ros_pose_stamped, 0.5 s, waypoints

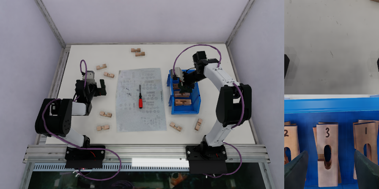R 335 -195 95, 6 62 -78, 100 0 8, 47. L 379 286 47, 92 -6 -38, -5 -100 4, 87. Camera -173 1 948, 48 2 -88, 1 -100 -2
right_pose: {position: {x: 0.3352, y: -0.1946, z: 0.0945}, orientation: {x: -0.659, y: -0.676, z: -0.259, w: 0.207}}
right_gripper: {position: 0.0466}
left_pose: {position: {x: 0.3787, y: 0.2858, z: 0.0469}, orientation: {x: 0.831, y: -0.010, z: 0.555, w: 0.031}}
left_gripper: {position: 0.0868}

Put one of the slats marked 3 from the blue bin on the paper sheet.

right_pose: {position: {x: 0.3372, y: -0.1946, z: 0.0605}, orientation: {x: -0.668, y: -0.669, z: -0.240, w: 0.221}}
right_gripper: {position: 0.0462}
left_pose: {position: {x: 0.3787, y: 0.2858, z: 0.0470}, orientation: {x: 0.831, y: -0.010, z: 0.555, w: 0.031}}
